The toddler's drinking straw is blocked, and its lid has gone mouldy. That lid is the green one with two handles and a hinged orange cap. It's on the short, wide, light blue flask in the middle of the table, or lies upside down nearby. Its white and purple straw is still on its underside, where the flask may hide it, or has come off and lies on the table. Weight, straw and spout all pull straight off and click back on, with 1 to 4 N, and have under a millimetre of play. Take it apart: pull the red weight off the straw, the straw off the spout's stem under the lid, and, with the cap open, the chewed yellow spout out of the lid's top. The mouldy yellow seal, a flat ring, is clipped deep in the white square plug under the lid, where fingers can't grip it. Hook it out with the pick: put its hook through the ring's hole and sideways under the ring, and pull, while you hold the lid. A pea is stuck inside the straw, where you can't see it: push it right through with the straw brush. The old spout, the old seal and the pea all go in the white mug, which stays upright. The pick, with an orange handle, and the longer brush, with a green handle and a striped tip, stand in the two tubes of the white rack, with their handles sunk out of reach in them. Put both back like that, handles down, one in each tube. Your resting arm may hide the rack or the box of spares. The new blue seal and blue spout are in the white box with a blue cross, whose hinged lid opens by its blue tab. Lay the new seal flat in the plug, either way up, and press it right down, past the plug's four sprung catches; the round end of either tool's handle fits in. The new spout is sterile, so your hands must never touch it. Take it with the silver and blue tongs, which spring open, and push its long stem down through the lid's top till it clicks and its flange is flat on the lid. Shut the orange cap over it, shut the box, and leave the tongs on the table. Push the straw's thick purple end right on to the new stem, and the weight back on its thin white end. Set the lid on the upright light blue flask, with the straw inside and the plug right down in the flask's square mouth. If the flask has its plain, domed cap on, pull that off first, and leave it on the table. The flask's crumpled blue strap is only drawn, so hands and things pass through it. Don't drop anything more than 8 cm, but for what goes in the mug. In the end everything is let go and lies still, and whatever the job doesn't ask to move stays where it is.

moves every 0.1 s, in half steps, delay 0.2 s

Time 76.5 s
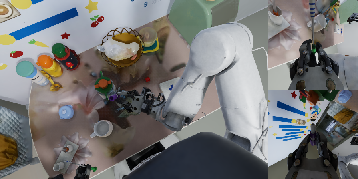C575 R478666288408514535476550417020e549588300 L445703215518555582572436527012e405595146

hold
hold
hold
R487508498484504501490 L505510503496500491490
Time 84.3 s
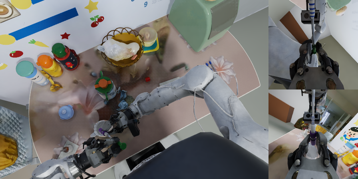C575 R464689249425471440459450576020e564648297 L486660242587516546465455582012e401593166

L495512502
L494512504
L495510502
L495510502
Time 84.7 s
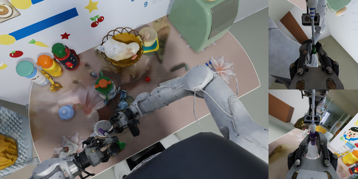C575 R464689249425471440459450576020e564648297 L485662243587516546465455582012e401594168

L492512503
L492512503
L495512502
L495510502
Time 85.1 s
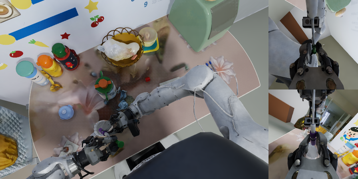C575 R464689249425471440459450576020e564648297 L484664243587516546465455582012e401595170

L495510502
L494512504
L492514503
L493512501
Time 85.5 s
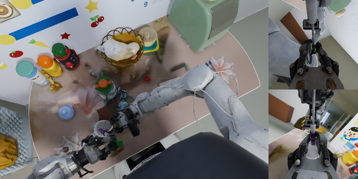C575 R464689249425471440459450576020e564648297 L483666244587515546465455582012e401595171

L495512502
L495512502
L493512501
L492512503
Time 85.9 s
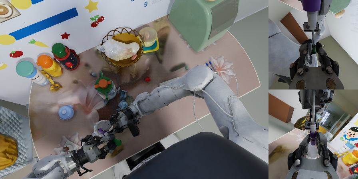C575 R464689249425471440459450576020e564648297 L481668245587515546465455582012e401596172

L492512503
L495512502e502496519
L495512502e503496521
L493514501
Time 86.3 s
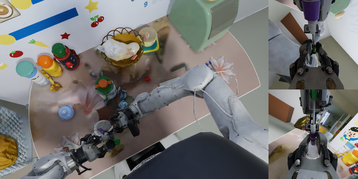C575 R464689249425471440459450576020e564648297 L480670245587515546465455582012e401597174

L493512501
L492512503
L492512503
L495512502
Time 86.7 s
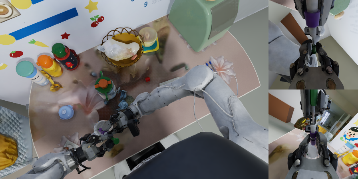C575 R464689249425471440459450576020e564648297 L479672246587516546465455582012e401597177

L497508501e503496517
Le502492514
hold
hold
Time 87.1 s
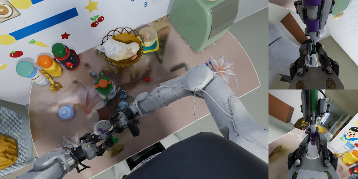C575 R464689249425471440459450576020e564648297 L478674246587515546465455582012e401598179

hold
L513478493
L528454485
L538440483
L539440481
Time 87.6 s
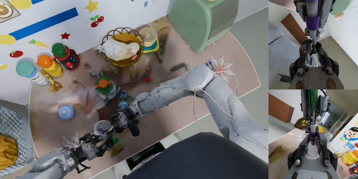C575 R464689249425470440459450576020e564648297 L479672245587516546465455582012e402596178

L537440481
L537440481
R504500504500500496490 L527448482506500505490
R509500509500502491490 L516458481509502509490
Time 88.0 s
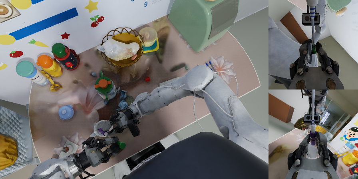C575 R464689249425470440459450576020e564648297 L487660242587516546465455582012e402590170

R517500515500504482490 L493480483517502515490
R525500517501506476490 L474498485523500521490e508506432
R529500522502506474490 L459510488525498526490e509514424
R529500522500506473490 L454512488527498527490
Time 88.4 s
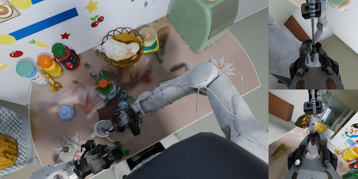C575 R466690251422478442456454577020e568644299 L488655238586520546471445578012e404586160

R528500523501506471490 L454516490527498527490
R529500522501506471490 L453518492527496527490
R529500522501508471490 L451518491527496527490
R529504522501508471490 L450518488526498529490
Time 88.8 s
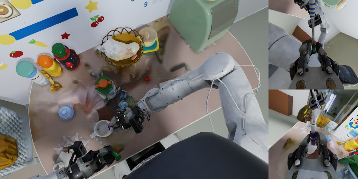C575 R471690255416495446451464579020e577635304 L479659235581527551484426566012e406587148

R529504522503508472490 L451522486525498531490
R527506523503508472490 L451522486525496531490
R528508521504506471490 L452524485523496530490
R527510523504506471490 L452524485523496530490
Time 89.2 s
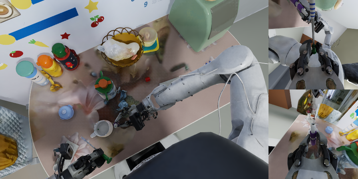C575 R477692260414514451449473582020e586627305 L469663233574533558500413549012e409582144

R523508521504508475490 L456522485520496526490
R519508516504508479490 L463520488515496523490
R517508511503504481490 L471516490512498520490
R510502507501502489490 L483506494508498511490e505504487
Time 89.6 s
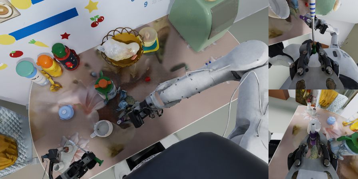C575 R482695264416532456449482584020e591620305 L460668230566537566517408535012e411577144

R508502506502502492490 L486506497507498508490e503506486
R509506505503504490490 L486506497509498509490
R508506506502504492490 L486506497507498508490
R506504505501502494490 L487506495505498507490
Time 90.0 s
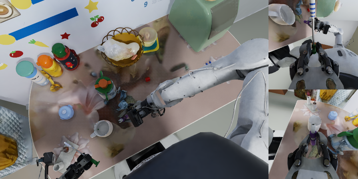C575 R484696265419541458449485585020e593618305 L456670229562538569526408529012e412577143

R508506506500502491490 L486506497504500509490
R509504505500502491490 L488506496504500509490
R506504505502502492490 L487506498507498508490e504508484
R505502503 L492504498504498504490e502510483
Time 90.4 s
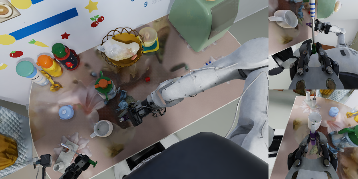C575 R485697266420546460450488586020e594617305 L453671228559539571531408525012e412577142

L497500501
hold
hold
hold
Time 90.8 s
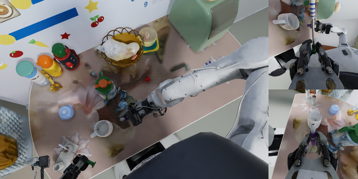C575 R486698267421548461451489586020e595616305 L452672227557539572534409523012e413578140

R512510508502504487490 L482510495509498513490
R520520517504508475490 L463520488518498527490
R521520520506510471490 L452524485520496531490
R522518518506510471490 L452524485520496531490
R524520519506510471490 L452524485520496531490
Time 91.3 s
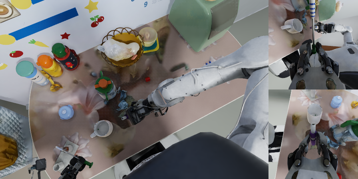C575 R489701269426558465453493588020e595614305 L447674226552540576545412516012e413578139

R522522518507512472490 L452524485520494532490
R522522518508512471490 L450526484520494532490
R523520516506510470490 L452524485520496532490
R522520518506512471490 L450526484517496533490
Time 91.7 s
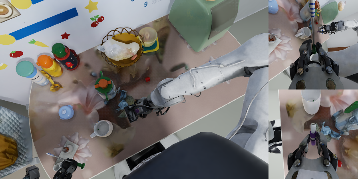C575 R494706274438574474460498592020e594611305 L438679223540539583565424504012e414581136

R521520520507512472490 L452526485517496533490
R521520520507512472490 L453526483517498533490
R520518522507514472490 L451526482517498533490
R520520522508514471490 L448526483517498533490
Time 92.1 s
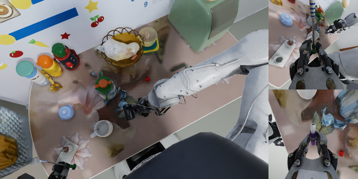C575 R500711277455587483469502595020e588608307 L428684220529536589582443496012e413586133

R523520521508514471490 L450526484517498533490
R521518520506514471490 L450526484516498535490
R523520521506516471490 L451526482516500535490
R523522521507516472490 L453526483514500534490
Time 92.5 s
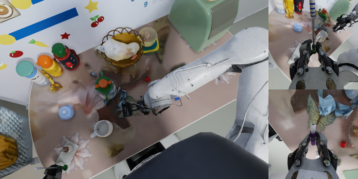C575 R506716282474596492480503598020e581607308 L417688217520530593593466491012e412593132

R524522519506516471490 L453528483514500534490
R511514510502508483490 L472518488508500520490
R505518507503506490490 L478522491504500513490
R511526505502508487490 L479526492506500514490
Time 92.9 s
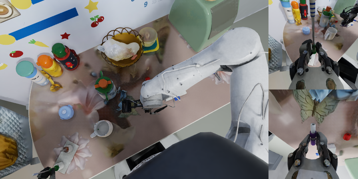C575 R511720286492600497492502600020e573608308 L408692214514524596599490488012e411601131

R509522505501506489490 L483522494505500512490
R504520502501502494490 L491522495
R502518501 L495522497
R503518499 L498520499
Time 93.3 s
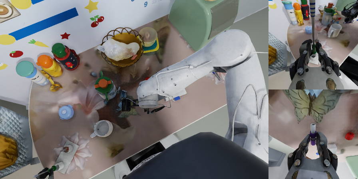C575 R512723288499600499496501600020e569610308 L405696213513522597599498487012e411606131

R502514501 L498516499
R501512498 L498514499501500503490
R501510498501502498490 L498510499
R501512498 L498506499
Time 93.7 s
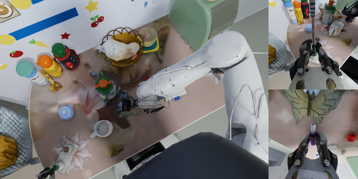C575 R513726288500600499496501600020e568611308 L404700213513522597599499487012e411610131

R501514498
R499512497
R498508499500500500518
R498504499500500500518
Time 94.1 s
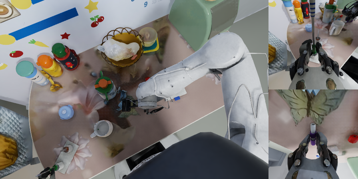C575 R513728288501600500497500600020e567613308 L404701212512522597599500487012e411611131

R500502500500500500516
hold
hold
hold
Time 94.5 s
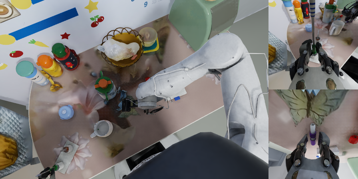C575 R513728288501600500497500600037e567613308 L404701212512522597599500487012e411611131

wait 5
L500504500
L501508498
L501508498
L501508498
L500508500
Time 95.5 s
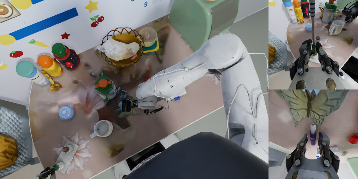C575 R513729288501600500497501600037e567613308 L404702212512521597599500487012e411612131

L500508500
L498508499
L500510500
L500512500
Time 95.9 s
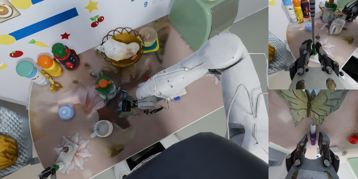C575 R513729288501600500497500600037e567613308 L404704212512522597599500487012e412613131

L500512500
L498512499
L500514500
L500510500
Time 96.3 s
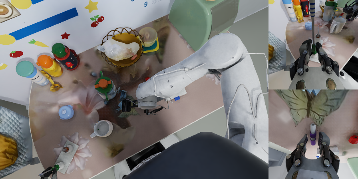C575 R513729288501600500497500600037e567613308 L404706212512522597599500487012e412616132

L499508502
L499510502
L499508502
hold
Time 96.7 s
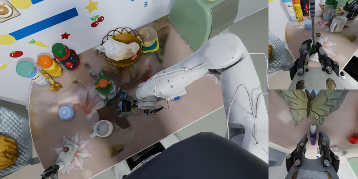C575 R513729288501600500497500600037e567613308 L404708212512522597599500487012e412618132

hold
L500500500
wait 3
L500500500500500500520
L500500500500500500520
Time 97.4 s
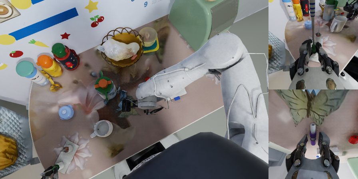C575 R513729288501600500497500600037e567613308 L404708212512521597599500487012e412618132

L500500500500500500516
hold
hold
hold
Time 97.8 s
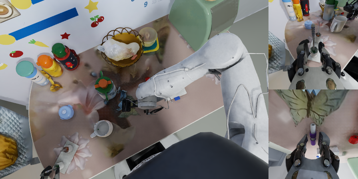C575 R513729288501600500497500600037e567613308 L404708212512521597599500487030e412618132

hold
R502476501499498502500 L497496474
R504452502 L494490450
R516448508503494508487 L497492445497494501500
R526456511504488513487 L502494456497490501500
R550466512506484519491 L514494473498486499500
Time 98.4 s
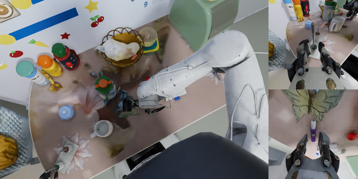C575 R514723288499600499495500600035e571610308 L403707207511521597599500488030e412616131

R562470516508482524500 L515496483497482501500
R544482506504490513500 L515496492498490499500
R545486505504492513500 L519498494499490497500
R553482511509484522500 L518498496498484499500
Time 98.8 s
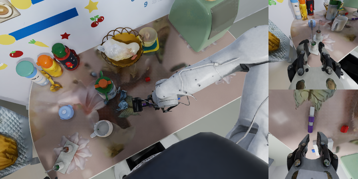C575 R523717290486599503484495599025e588604306 L405706202501522598600501498030e412613130

R554490505505490516500 L521500495498488499500
R551492501507492517500 L520498497498488499500
R561492504513488522500 L521498497497484501500
R553496498508494515500 L523500498498488499500
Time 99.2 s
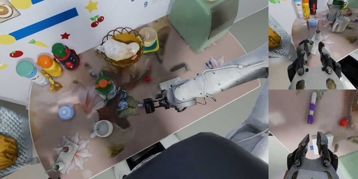C575 R532715292474596507475486596025e606603299 L407705201492523597600502508030e412611130

R547496497511496519500 L527500500501486498500
R556496504520492523500e509424478 L529500504500480500500
R560500501517492515500e497428487 L529502504499486497500
R567502500522494514500e492444494 L529502510501486498500
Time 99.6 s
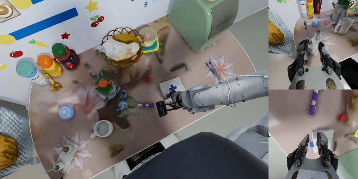C575 R541715292460591512471475593025e623604288 L411705201481523595598503519030e413612130

R565506499528494516500 L529502514500480500500
R557514489529496513500 L533500523502478496500
R552518490530498506500 L527500527504478497500
R536518487529500504500 L520500535504480497500
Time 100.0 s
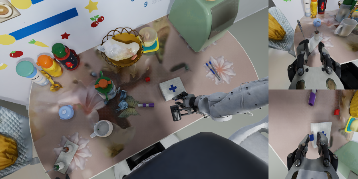C575 R553715293448581527471454584025e623595287 L416705203469524592595503532030e414616129

R528516489532502503500 L516500539504482497500
R517514488532504503500 L507498544503484499500
R513512491533504501500 L502496544503484499500
R508510493531504500500 L496494543504484500500
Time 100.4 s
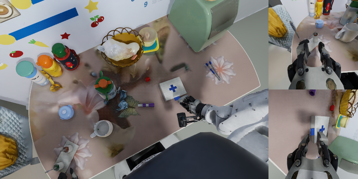C575 R559717292445570546472433569025e627605284 L419706210456523587589502545030e415623129

R505510494526506497500 L496496538504488500500
R504508496520504497500 L497496532503490499500e513526496
R501504498510502498500 L498498517e511514492
R503504499509502500500 L499498511
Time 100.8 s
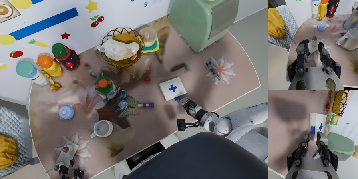C575 R560718291446559561472420553025e633618276 L419706217448522582585502553030e417629129

R500502500512502499500 L498500513501496498500
R501504498510502498500 L496498516503494499500
R500502500510502498500 L498498517
R503502499510502498500 L497498514502496501500
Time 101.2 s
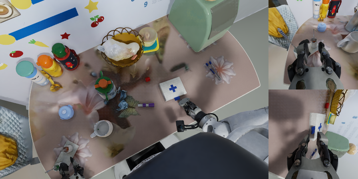C575 R560719291447554566472416546025e635623271 L418706220445522581583500556030e419632129

R501502498510502498500 L495498515500494500500
R501504498507502499500 L496498512
L498496508
hold
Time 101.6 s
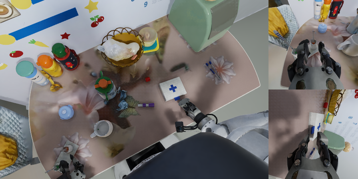C575 R560719291448550570471413540025e636626268 L418706222443522579581500559030e420634129

hold
hold
R489510517 L486504520
R479520532498500499500 L470508537
R476516539 L466504541
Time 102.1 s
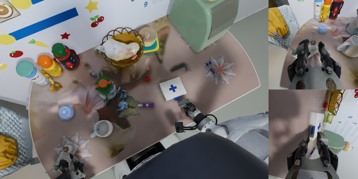C575 R560720291448550570471413540025e637628267 L417706223443522579581500559030e420635130

R476512535 L471504535
R485500521498500504500 L481504524
R493488514 L486502518
R495470511496500504500 L494500508502498501470
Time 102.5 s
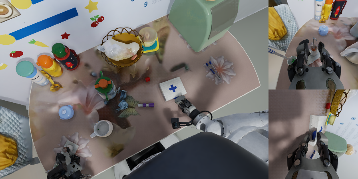C575 R556724296449551569470414541025e636630266 L412707230442522579581500559030e419637132

R495460509492502507500 L496498503502498501470
R491450513488502505500 L498500499499500502483
R489446517485502503500
R484442528479500503500
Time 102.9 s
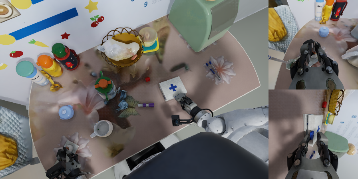C575 R556718299448553567474415546025e635623271 L411707232442521579580500560006e419638133

R482442531473500500500
R477442542473500495500
R476448544471498492500
R472450551471500492500 Le508504493
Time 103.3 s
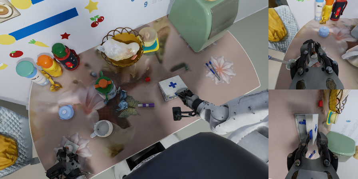C575 R555709303450565558476426563025e627604284 L411707232442521579580500559005e419638133

R472452555471500492500 Le508504493
R469458561471502492500
R472462569472502493500
R469470570472502493500
